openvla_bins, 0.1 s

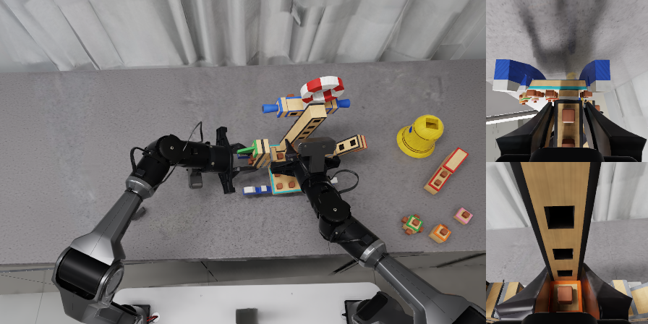R 122 -43 803, -20 -68 71, 98 -9 19, 31. L 22 -1 827, 78 6 62, -14 -96 26, 31. Camera 888, -2 -42 -91

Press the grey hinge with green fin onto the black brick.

128 128 128 128 128 128 0 128 129 129 129 139 125 0
